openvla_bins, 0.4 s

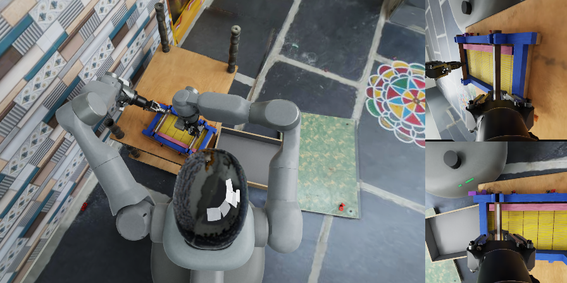R -76 -24 1196, 8 40 91, -89 -38 24, 18. L -224 -137 1239, 74 32 59, -62 -2 79, 18. Camera 1533, 2 -36 -93

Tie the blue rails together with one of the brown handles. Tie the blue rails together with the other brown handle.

128 128 128 127 127 128 83 129 128 128 128 128 128 80
